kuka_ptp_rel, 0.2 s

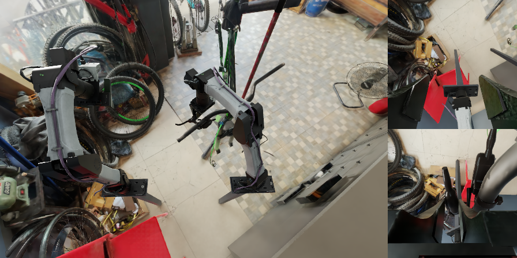R joints 36 123 119 -84 4 87, 325 -43 1160, 7 -4 -100, -78 -62 -3, 24. L joints 11 86 109 -87 6 11, 277 350 1324, 46 -2 -89, -3 -100 1, 87. Camera -138 -6 1908, 45 -3 -89, -3 -100 1

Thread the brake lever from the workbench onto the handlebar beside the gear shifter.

R: PTP_REL {A1 -0.09, A2 -0.28, A3 -1.40, A4 0.72, A5 0.01, A6 0.10}
R: GRIP(21.0)
